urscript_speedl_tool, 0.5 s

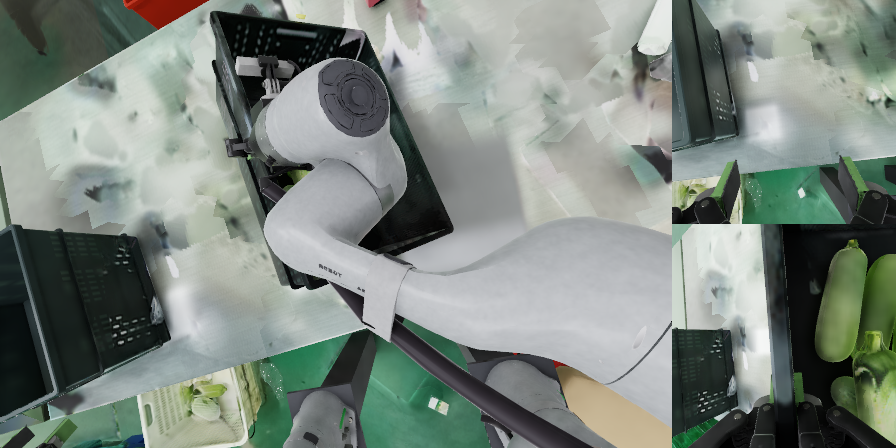R -269 490 177, -67 72 15, 73 63 25, 13. L -579 390 -299, -13 88 45, 97 2 26, 87. Camera 857, -22 97 7, 97 22 0

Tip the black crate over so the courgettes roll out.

speedl(in_tool([0.080, 0.168, -0.165, 0.58, 0.00, 0.29]), a=5) # right
rq_move(254) # right
speedl(in_tool([0.000, 0.000, 0.000, 0.00, 0.00, 0.00]), a=5) # left
rq_move(1) # left
